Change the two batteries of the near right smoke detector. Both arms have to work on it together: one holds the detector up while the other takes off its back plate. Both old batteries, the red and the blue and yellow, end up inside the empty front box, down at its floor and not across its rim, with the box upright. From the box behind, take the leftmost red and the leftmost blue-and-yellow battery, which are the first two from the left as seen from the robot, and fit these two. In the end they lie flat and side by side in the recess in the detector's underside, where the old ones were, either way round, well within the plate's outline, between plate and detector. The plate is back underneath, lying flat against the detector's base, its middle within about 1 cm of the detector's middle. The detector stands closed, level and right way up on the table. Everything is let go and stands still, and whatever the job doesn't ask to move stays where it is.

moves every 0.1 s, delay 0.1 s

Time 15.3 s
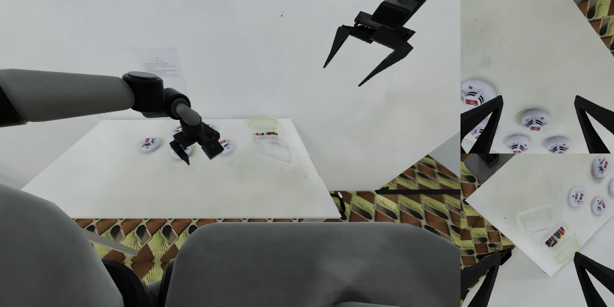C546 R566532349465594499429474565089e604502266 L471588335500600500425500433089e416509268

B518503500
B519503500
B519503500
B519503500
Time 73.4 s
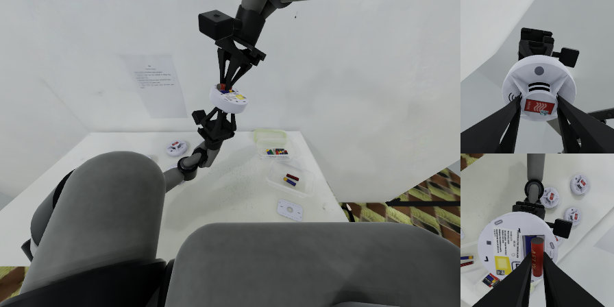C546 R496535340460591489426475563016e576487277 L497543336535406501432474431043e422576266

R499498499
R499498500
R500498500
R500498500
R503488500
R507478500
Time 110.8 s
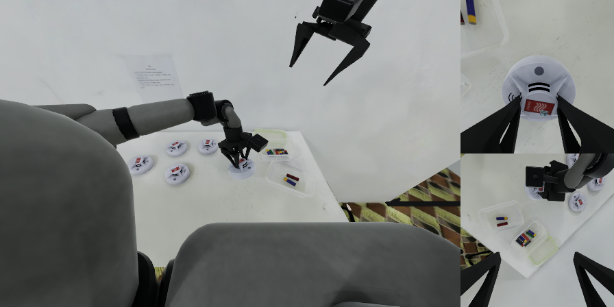C546 R545529340466594498428475565088e601494261 L507596330518595476431495428043e426535287

Re494494499 L475503534519504513490e505475499
R499497501 L479509530517503510490
R498497501 L484522519509501505490
L488533509
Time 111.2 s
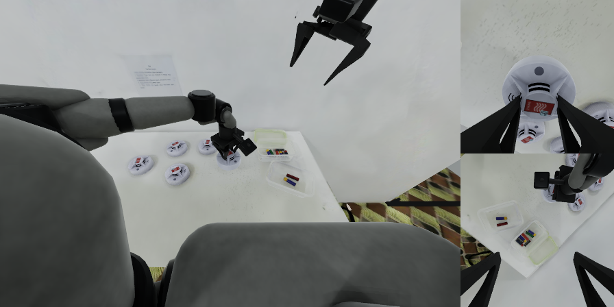C546 R545528341466594499428475565088e600493261 L496600342500600499428499430043e427529287

L494530505
L498526500
L502517502
Re494494498 L503513503
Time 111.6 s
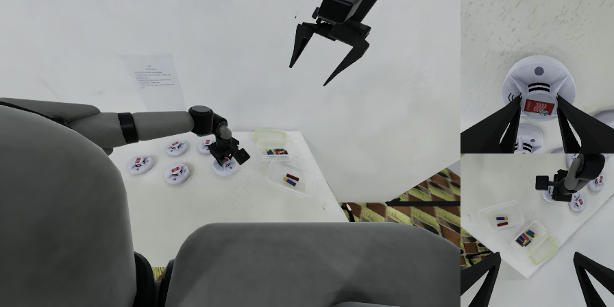C546 R545529341466594498428476565088e600493261 L493611344499600499428499430043e427533287

Re494494498 L503510502
R499497500 L503508500
R499496500 L502504502
L502501502
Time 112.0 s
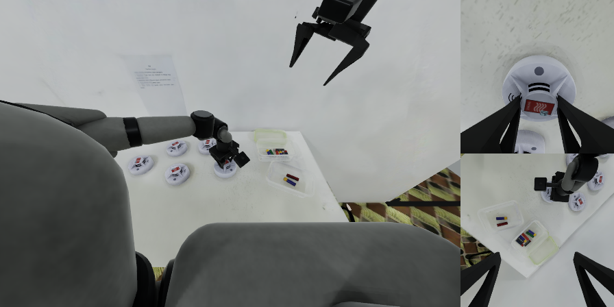C546 R545529341466594499428475565088e599492260 L493615344499600499428499430043e428535288

L502500502
L502500502
L502499502
L502499502
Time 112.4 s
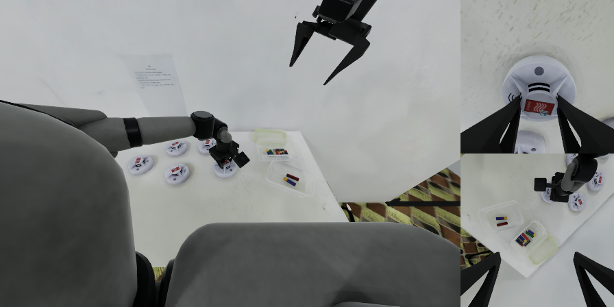C546 R545528341466594499428475565088e599492260 L493615344499600499428499430043e428535288

L502499501
hold
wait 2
L500500500500500500521
L501499500500500500521
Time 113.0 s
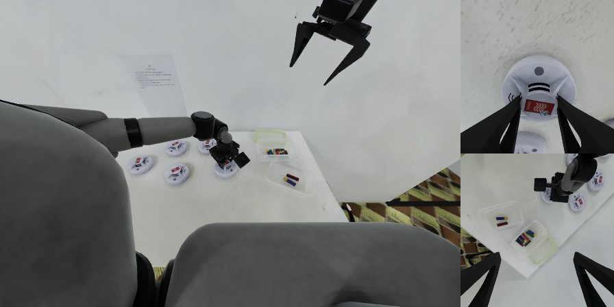C546 R545529341466594498428475565088e598492260 L494615344499600500428499430044e428535288

L500499500500500500519
hold
hold
hold
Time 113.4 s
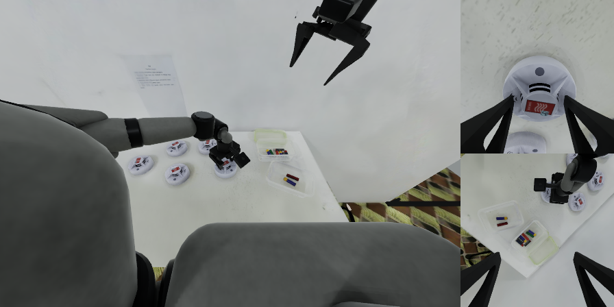C546 R545529341466594498428475565088e598492260 L494615344499600500428499431063e428535288

hold
L500491500
L500483500
L500477500
L499473501
L499470497
L499467494
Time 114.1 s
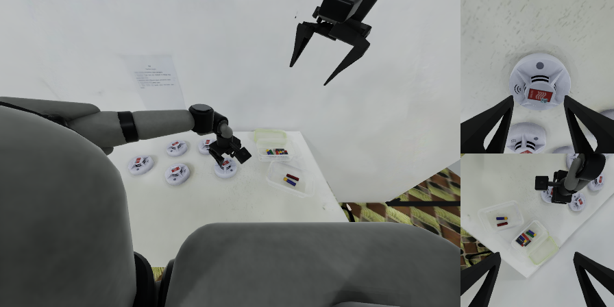C546 R545529341466594498428475565088e598492260 L495607343500600499428500431063e427531286

L499464493
L497463494
L497477497
L497490500
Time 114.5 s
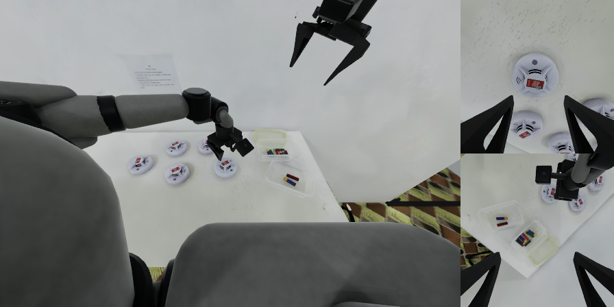C546 R545529341466594498428475565088e598492260 L495596340500600500427500432063e425525284

L498498499e501493498
L498499499e501494499
L499497500
L499497502
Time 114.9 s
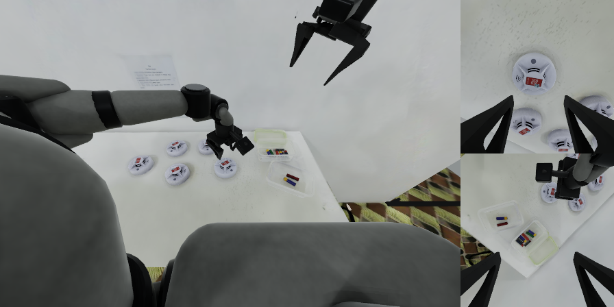C546 R545529341466594498428475565088e598492260 L495595340500600500427499432063e425523283

hold
hold
hold
hold
hold
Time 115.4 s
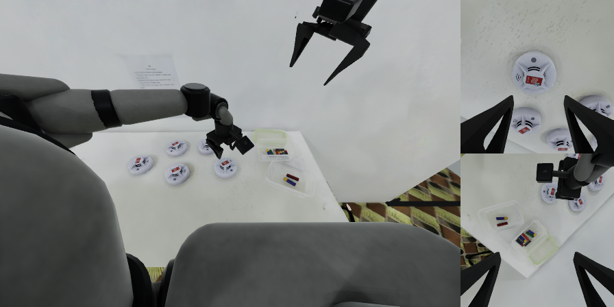C546 R545529341466594498428475565088e598492260 L494595340500600500428499431063e425523283

hold
hold
hold
hold
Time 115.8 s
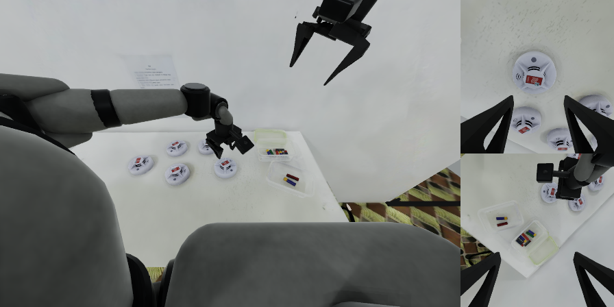C546 R545529341466594498428475565088e598492260 L494594340500600500428499431063e425523283

hold
hold
hold
hold
